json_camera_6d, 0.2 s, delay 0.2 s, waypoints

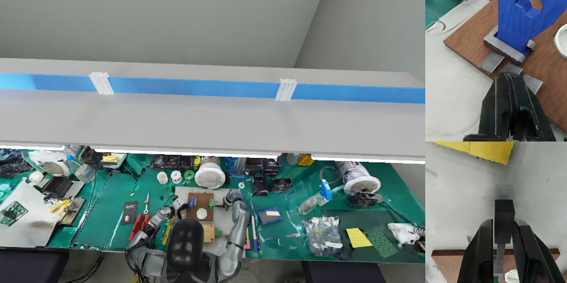R 77 398 1056, -22 64 73, -1 75 -66, 14. L -160 397 1054, 67 1 74, 57 64 -52, 0. Camera 1090, 2 -64 -76
{"right": {"position": [0.077, 0.398, 1.056], "rotation": [0.976, 0.153, 0.155, -0.012, 0.750, -0.662], "gripper": 0.014}, "left": {"position": [-0.160, 0.397, 1.054], "rotation": [0.483, -0.769, -0.420, 0.567, 0.640, -0.519], "gripper": 0.000}}

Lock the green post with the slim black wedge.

{"right": {"position": [0.075, 0.386, 1.059], "rotation": [0.974, 0.161, 0.161, -0.021, 0.767, -0.641], "gripper": 0.000}, "left": {"position": [-0.160, 0.400, 1.056], "rotation": [0.488, -0.773, -0.405, 0.566, 0.634, -0.527], "gripper": 0.000}}
